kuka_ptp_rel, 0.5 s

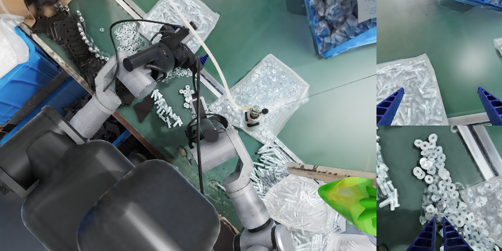R joints -38 -21 57 -108 -30 81 -81, 279 51 45, 18 37 -91, 90 -44 0, 11. L joints 4 8 2 -120 13 54 96, 439 231 113, 81 -10 -58, -13 -99 -1, 103. Camera 184 7 1171, 5 6 -100, 69 -72 -1

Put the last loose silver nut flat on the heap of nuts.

R: PTP_REL {A1 0.57, A2 0.01, A3 0.54, A4 1.34, A5 0.52, A6 -1.58, A7 -0.51}
R: GRIP(0.0)
L: GRIP(103.4)
